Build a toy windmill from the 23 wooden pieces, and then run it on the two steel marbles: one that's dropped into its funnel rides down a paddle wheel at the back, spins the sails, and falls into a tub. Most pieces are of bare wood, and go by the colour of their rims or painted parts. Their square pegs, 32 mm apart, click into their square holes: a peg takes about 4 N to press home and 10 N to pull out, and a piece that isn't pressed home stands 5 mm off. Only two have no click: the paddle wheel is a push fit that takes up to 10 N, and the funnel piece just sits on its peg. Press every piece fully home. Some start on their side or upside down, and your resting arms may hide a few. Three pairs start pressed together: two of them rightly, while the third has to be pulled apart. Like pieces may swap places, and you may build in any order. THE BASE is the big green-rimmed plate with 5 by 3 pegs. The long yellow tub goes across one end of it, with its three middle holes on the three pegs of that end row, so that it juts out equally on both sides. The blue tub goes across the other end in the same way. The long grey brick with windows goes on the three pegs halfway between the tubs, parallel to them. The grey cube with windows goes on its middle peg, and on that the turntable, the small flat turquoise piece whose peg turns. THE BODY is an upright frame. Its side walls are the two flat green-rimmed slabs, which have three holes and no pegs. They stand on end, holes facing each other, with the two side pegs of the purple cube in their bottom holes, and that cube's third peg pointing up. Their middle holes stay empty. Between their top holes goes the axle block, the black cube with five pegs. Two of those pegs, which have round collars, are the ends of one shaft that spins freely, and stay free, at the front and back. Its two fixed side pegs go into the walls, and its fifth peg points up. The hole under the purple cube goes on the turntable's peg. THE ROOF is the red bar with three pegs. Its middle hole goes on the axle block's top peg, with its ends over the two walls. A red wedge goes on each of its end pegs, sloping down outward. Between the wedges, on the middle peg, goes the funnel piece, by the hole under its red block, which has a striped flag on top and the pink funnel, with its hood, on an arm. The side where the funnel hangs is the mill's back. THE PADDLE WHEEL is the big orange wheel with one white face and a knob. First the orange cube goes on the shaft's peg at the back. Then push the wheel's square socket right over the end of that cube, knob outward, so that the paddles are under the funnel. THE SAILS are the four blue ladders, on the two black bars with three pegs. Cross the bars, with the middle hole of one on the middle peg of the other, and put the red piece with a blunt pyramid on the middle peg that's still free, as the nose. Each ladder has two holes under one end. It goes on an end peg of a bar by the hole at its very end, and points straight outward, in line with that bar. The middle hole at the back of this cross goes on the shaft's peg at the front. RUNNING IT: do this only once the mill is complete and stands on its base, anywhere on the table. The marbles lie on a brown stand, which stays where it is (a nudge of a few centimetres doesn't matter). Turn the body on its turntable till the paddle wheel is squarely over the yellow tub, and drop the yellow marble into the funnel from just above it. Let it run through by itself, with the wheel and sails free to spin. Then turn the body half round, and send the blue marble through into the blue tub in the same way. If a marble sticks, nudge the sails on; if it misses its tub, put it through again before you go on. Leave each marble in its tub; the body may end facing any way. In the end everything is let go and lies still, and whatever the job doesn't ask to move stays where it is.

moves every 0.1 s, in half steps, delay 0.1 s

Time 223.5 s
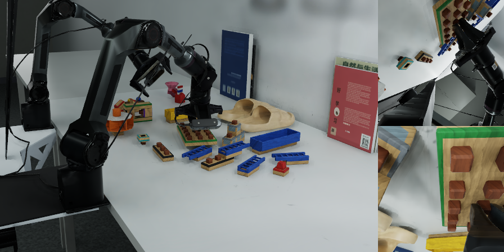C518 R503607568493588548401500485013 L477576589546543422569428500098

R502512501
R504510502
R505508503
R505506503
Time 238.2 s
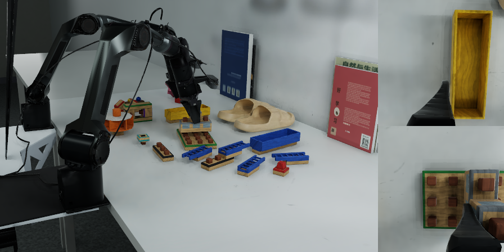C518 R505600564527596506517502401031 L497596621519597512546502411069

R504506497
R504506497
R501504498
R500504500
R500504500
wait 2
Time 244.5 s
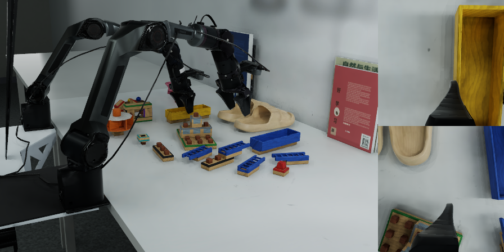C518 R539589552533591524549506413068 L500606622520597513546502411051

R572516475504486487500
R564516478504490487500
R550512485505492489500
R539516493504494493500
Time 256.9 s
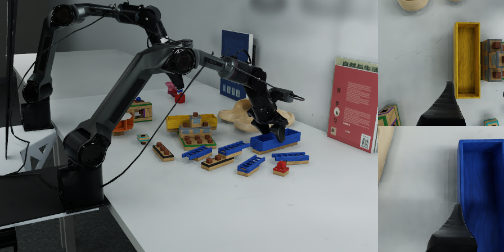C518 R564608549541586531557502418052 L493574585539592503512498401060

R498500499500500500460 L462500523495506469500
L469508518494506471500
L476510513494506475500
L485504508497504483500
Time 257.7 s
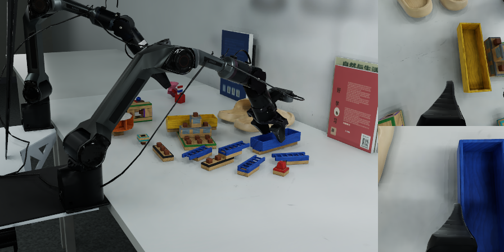C518 R564608549541586531557502418052 L485577590557582498507492401060

L493502505499502493500
L492500503499502493500
L491502505500502491500
L491502505499500493500
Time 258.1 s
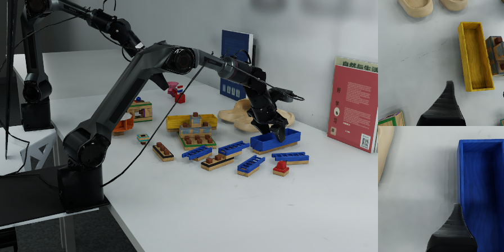C518 R564608549541586531557502418052 L484578591560580497506492401060

L495498502
L497496501
L497494501
L497496501
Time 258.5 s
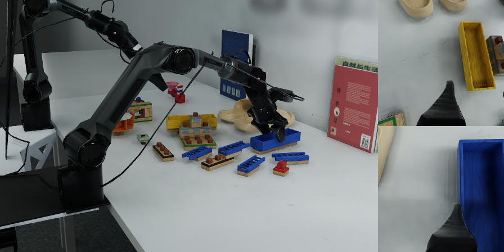C518 R564608549541586531557502418052 L483578591561579497506492401060

L499496502
hold
hold
hold
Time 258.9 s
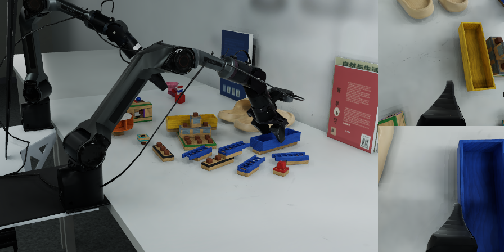C518 R564608549541586531557502418052 L483578591561579497506491401060

hold
hold
hold
R495484502
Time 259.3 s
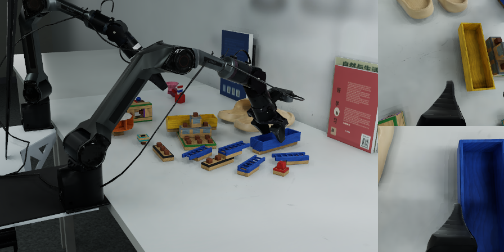C518 R564608549541586531557502418052 L483578591561579497506491401060

R492468503
R471446510498504504490
R454428520500508504490
R434406525498512504490
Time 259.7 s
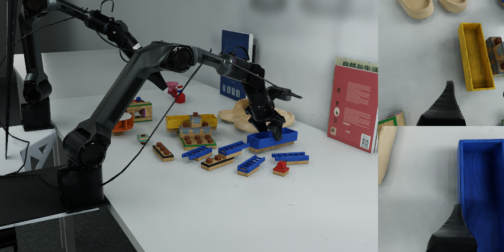C518 R559604549538588528556503417052 L483578591561579497506491401060

R419394525498516504490
R416408517496518503490
R419430507496520503490
R424448500496522503490
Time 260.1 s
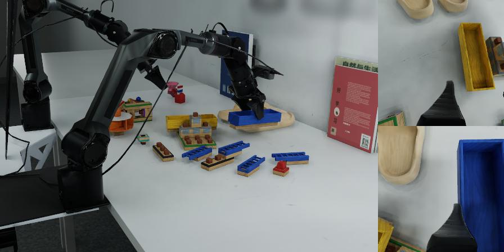C518 R544590554537590524548503412052 L483578591561579497506491401060

R452466498497516501490
R451476496499516497490
R440484495498518495490
R428486491498522495490
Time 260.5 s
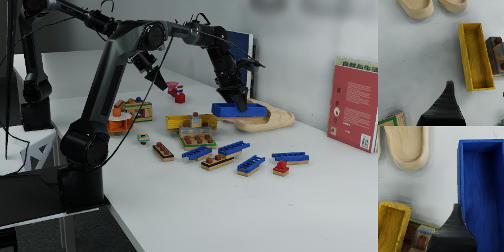C518 R535587553537591519541502409052 L483578591561579497506491401060

R450484502501514494490
R452490498502514492490
R445500489503518490490
R446504487504520488490
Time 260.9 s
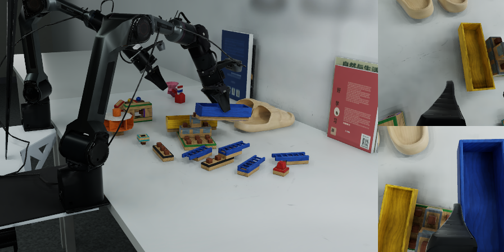C518 R523587552539591513532500405052 L483578591561579497506491401060

R444512492506518487490
R452514494509516487490
R459516493509514487490
R476506499508508488490
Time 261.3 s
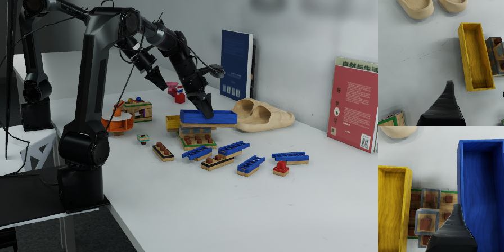C518 R511592548545589508520499402052 L483578591561579497506491401060

R486506502507504490490
R491508505506502492490
R492510503506502492490
R494510504505502494490
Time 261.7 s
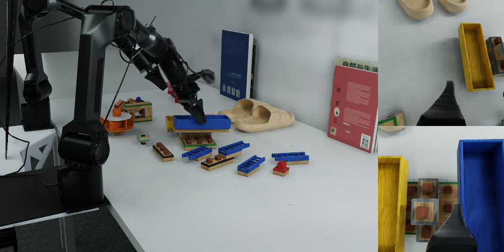C518 R508595547547588508517500402052 L483578591561579497506491401060

R496504507505500494490
R501504507505498494490
R503504508504498496490
R505506509504498496490
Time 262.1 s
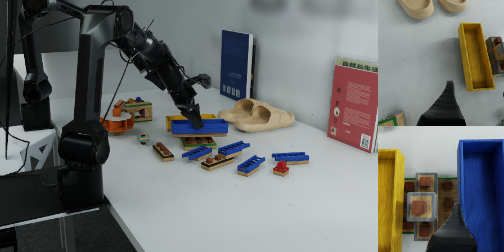C518 R506598547548587508516501401052 L483578591561579497506491401060

R505506509
R505504509
R505500507
R505498507
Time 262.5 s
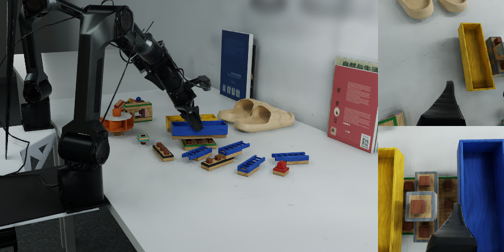C518 R506599547549587510516502401052 L483578591561579497506491401060

R505498507
R505498507
R505498507
R505498507
R504500506
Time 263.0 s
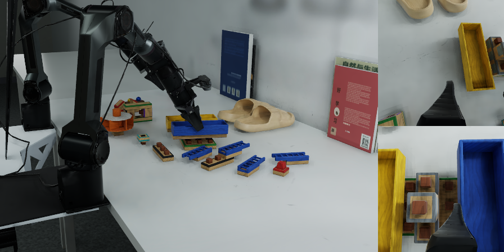C518 R507599547550586510517502401052 L483578591561579497506491401060

R503500504
R503498504
R501496503
R501496503
R501498503
hold
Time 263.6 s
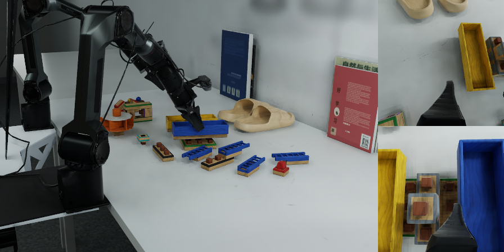C518 R507599547550586510517502401052 L483578591561579497506491401060

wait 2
R499502502
R498506504
R499508502
R499508502
R500506500
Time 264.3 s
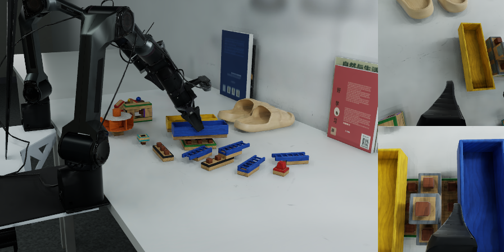C518 R507600548550586511517502401052 L483578591561579497506491401060

R499506497
R499506497
R499506497
R497506496
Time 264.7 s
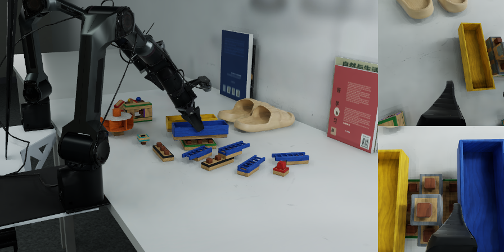C518 R507600549550586511517503401052 L483578591561579497506491401060

R498506495
R498504495
R498504495
R499502497
hold
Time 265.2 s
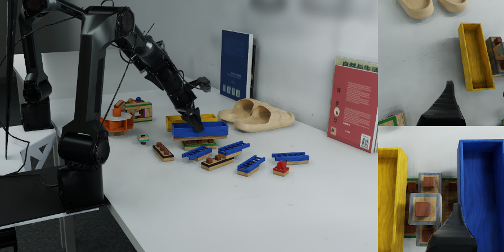C518 R507601548550586511517502401052 L483578591561579497506491401060

hold
R499502497
R499504497
R499506497
R500504500
R500504500
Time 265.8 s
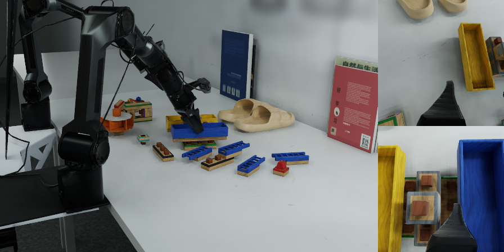C518 R507601548550586510517502401052 L483578591561579497506491401060

R500506500
R500508500
R500510500
R495530491496502504490
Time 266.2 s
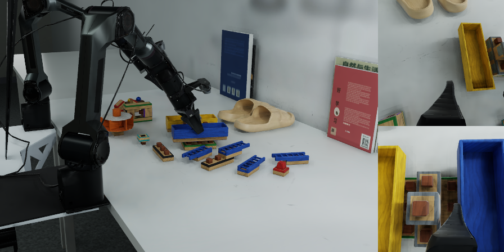C518 R507602548550586511517503402052 L483578591561579497506491401060

R489548481489502508490
R486558473487504509490
R481568466483506512490
R479578461480506513490
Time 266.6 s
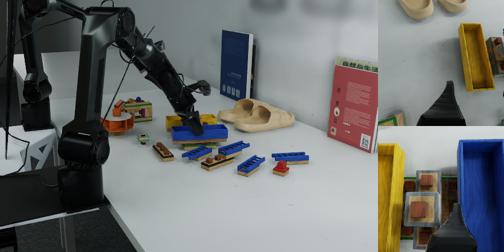C518 R507603548550586511517502401052 L483578591561579497506491401060

R475588456479506516490
R476584459480506514490
R476580459480506514490
R477576460480506514490
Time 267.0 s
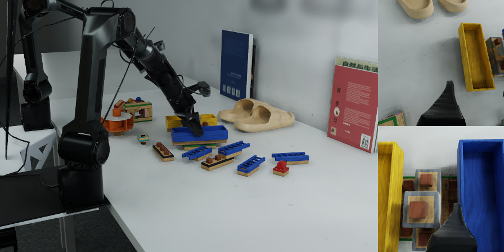C518 R507604548550586510516502401052 L483578591561579497506491401060

R477574460480506514490
R477574460480504514490
R477572462481504515490
R486548475487502509490
R492526489493500505490
R498510499499498502490
R502496505503498499490
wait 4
R499500502502498501514 L499498502495498502500
R499500502502498501509 L498496504491494505500
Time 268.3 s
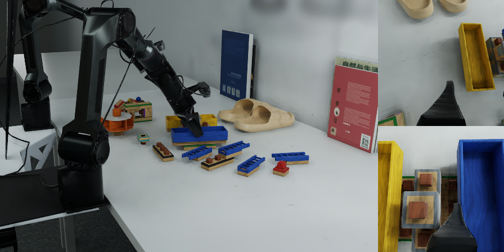C518 R507604548550586510517502401053 L483578591561579496506491401060

R499500502500498500507 L497490505483488507488
R502500496 L496486507477484511488
R493484492 L496478504469482514494
R485468490 L493474501463482515500
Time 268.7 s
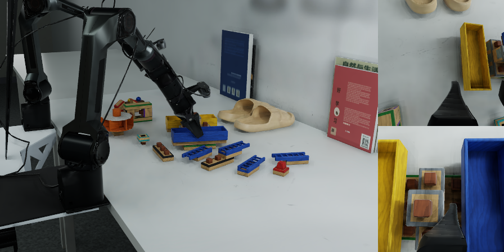C518 R506604549550586512518503402061 L483576593558581492515480403049

R463454493496502504500 L494470495459482515500
R442446496495504511500 L493470492456482516500
R421460506491502522500 L493472488457484515500
R412476512489500530500 L493476488460486514500
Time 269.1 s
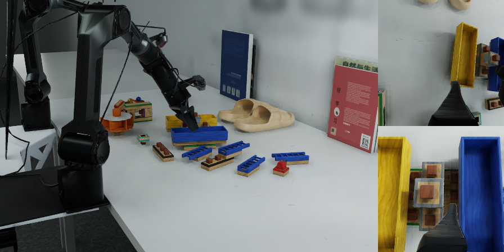C518 R500597549547588510518501402061 L482571593555581480528460413049

R419490511489498530500 L495482488467488513500
R418498513490494533500 L495482491469488514500
R412502517489492537500 L497482492466488515500
R419504516490492533500 L496484494469490514500
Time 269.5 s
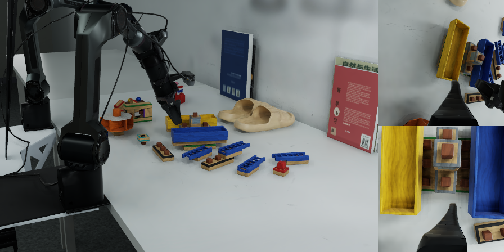C518 R487596551531595507521500402061 L481567592553580470537447424049

R414504516492488534500 L495482491467488513500
R410502516491486536500 L496480489466488515500
R419502516493486532500 L497482492469488514500
R422508513492488530488 L495478491464488514500
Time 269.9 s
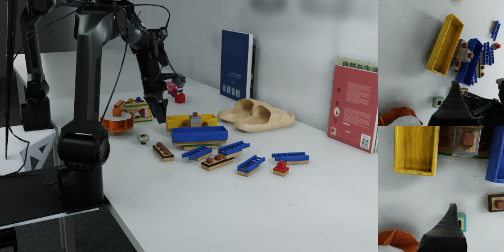C518 R474596554514599505528501404061 L481563592551576461545437437049

R430514510493488528488 L495476491462488515500
R447512507494492522494 L496482489470492512500
R465518503496496513500 L496478489467490513500
R478522500496498507500 L496474489462488515500
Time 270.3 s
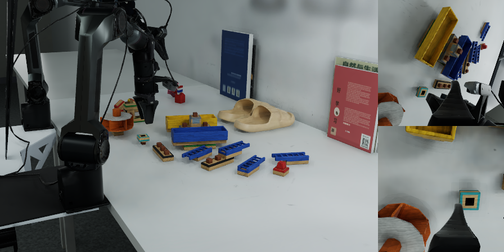C518 R467598555503600503533502406049 L480559592551572452553430452049

R485520499 L497480492470490512500
R487516498 L497480492470492512500
R488510501 L497482492471492513500
R488506501 L497482492471492513500
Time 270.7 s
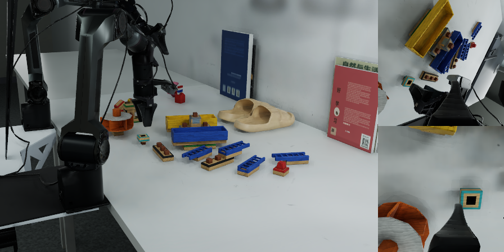C518 R467600555503600502533501406049 L480556591552566446559426466049

R488506501 L495488491478496509500
R488506501 L497488492479496510500
R491504500 L496486494479496510500
R494502499 L496488494479496510500
